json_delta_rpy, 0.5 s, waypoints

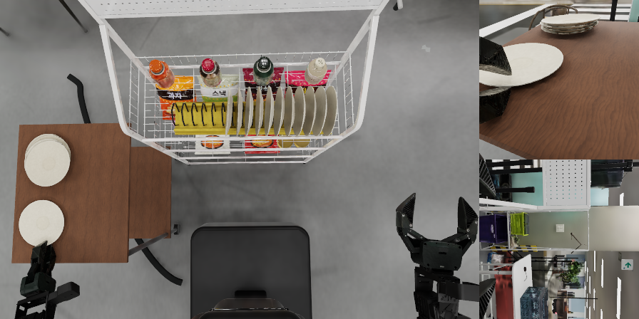R 319 -410 365, 100 -10 -1, -10 -100 0, 94. L 145 663 12, 77 24 -59, -56 -19 -81, 14. Camera 313 -10 1097, 10 3 -99, -1 -100 -4

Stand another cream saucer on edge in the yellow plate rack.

{"right": {"position": {"x": 0.0, "y": 0.3, "z": -0.1}}, "left": {"position": {"x": 3.4, "y": -5.3, "z": 8.2}, "grip": 0.00}}
